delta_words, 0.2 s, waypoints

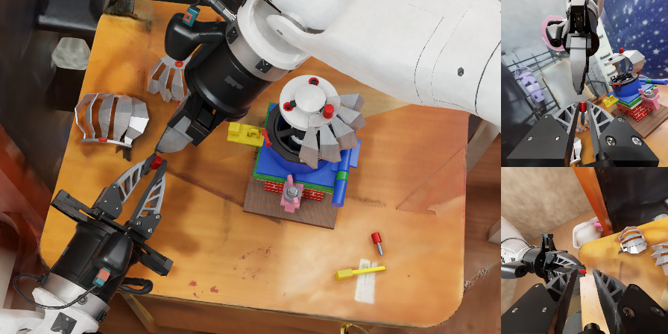R -87 713 333, -62 74 -26, 19 47 86, 28. L -113 743 312, 47 1 88, 77 48 -42, 11. Camera 924, 0 92 39, 100 0 0

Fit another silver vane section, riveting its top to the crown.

R left 3 down 9 near 4 tipaway 0 open 1 L right 0 close 11
